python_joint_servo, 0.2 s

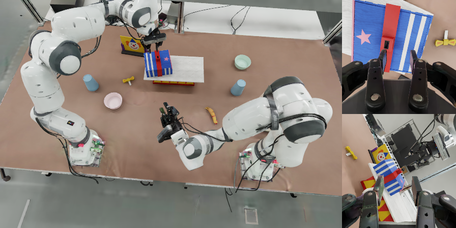R joints 82 11 17 -138 -110 97 92, 146 52 279, 86 51 -1, 26 -43 86, 40. L joints -19 19 -20 -94 3 111 119, 518 154 279, -7 -3 -100, -41 91 0, 36. Camera -292 -4 1190, 40 2 -92, 8 -100 2
right.servo_j([1.428, 0.199, 0.302, -2.413, -1.928, 1.687, 1.610])
right.gripper.move(0.040)
left.servo_j([-0.332, 0.329, -0.346, -1.646, 0.051, 1.936, 2.072])
left.gripper.move(0.036)

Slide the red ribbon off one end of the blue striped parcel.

left.servo_j([-0.363, 0.342, -0.361, -1.645, 0.123, 1.978, 2.151])
